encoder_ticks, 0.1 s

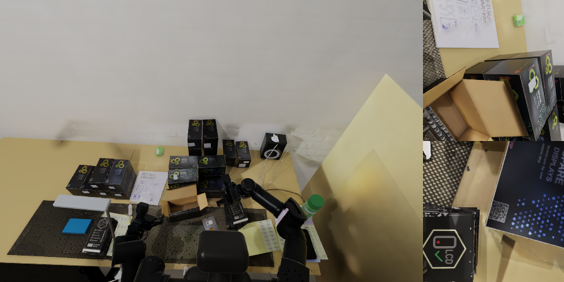R joints -63 -25 71 -75 -130 63 -67, 467 -71 84, 14 8 -99, 35 -94 -2, 106. L joints 24 17 29 -152 7 74 -37, 359 334 175, 79 -21 -58, -26 -96 -1, 107. Camera -62 42 1261, 66 0 -75, 4 -100 3
1335,1763,2851,1197,568,2766,1282,106,2326,2238,2373,313,2128,2888,1631,107

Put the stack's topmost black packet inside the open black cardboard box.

1281,1775,2906,1290,623,2794,1397,107,2326,2238,2373,313,2128,2888,1631,107
